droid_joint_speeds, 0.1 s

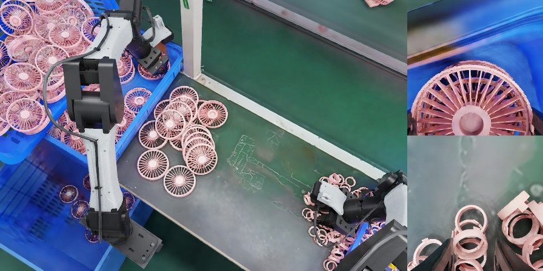R joints -12 122 81 -70 -23 -112, 312 -207 27, -23 45 -86, 97 15 -19, 35. L joints 30 135 111 -53 13 42, 463 429 46, 32 -9 -94, -23 -97 1, 89. Camera 49 -15 868, 32 20 -93, 53 -85 0

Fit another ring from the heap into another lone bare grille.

[-0.01, 0.01, 0.02, -0.03, 0.00, -0.03, 0.65, 0.00, 0.00, 0.00, 0.00, 0.00, 0.00, 0.16]
